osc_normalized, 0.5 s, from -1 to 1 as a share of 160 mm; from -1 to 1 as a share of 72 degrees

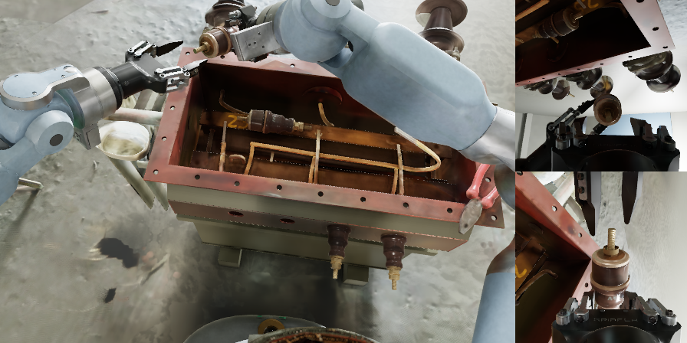R 651 107 785, 54 47 -69, 63 32 71, 41. L 580 169 821, 72 -59 -37, 63 78 0, 63. Camera 108 28 1380, 40 2 -92, 4 -100 0

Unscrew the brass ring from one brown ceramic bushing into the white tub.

[0.000, 0.000, 0.000, 0.000, 0.000, 0.000, 1.00, 0.187, -0.156, -0.098, 0.000, 0.003, -0.002, 0.57]
